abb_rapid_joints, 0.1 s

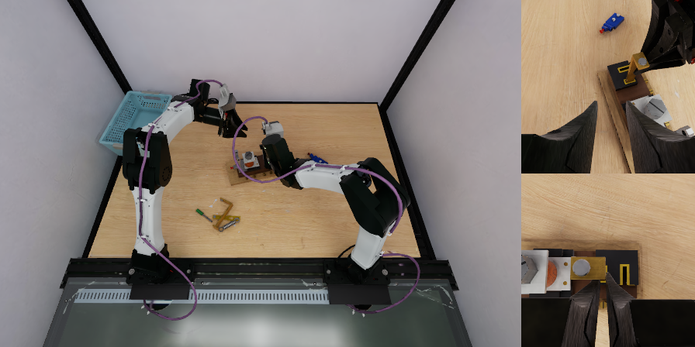R joints 41 106 59 14 22 13, 401 -36 96, 84 22 -50, 26 -97 1, 5. L joints -12 130 109 -40 74 58, 454 53 167, -6 -97 -25, -100 6 3, 29. Camera -119 -3 849, 50 0 -86, 0 -100 0
T_ROB_R: MoveAbsJ [40.9,106.3,58.8,13.9,22.2,13.2], vmax, fine, tool0;
T_ROB_R: g_MoveTo 4.9;
T_ROB_L: MoveAbsJ [-11.8,130.3,108.7,-39.9,74.1,58.4], vmax, fine, tool0;
T_ROB_L: g_MoveTo 29.3;

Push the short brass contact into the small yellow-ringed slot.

T_ROB_R: MoveAbsJ [40.8,108.1,57.8,16.1,22.1,13.2], vmax, fine, tool0;
T_ROB_R: g_MoveTo 0.0;
T_ROB_L: g_MoveTo 30.4;
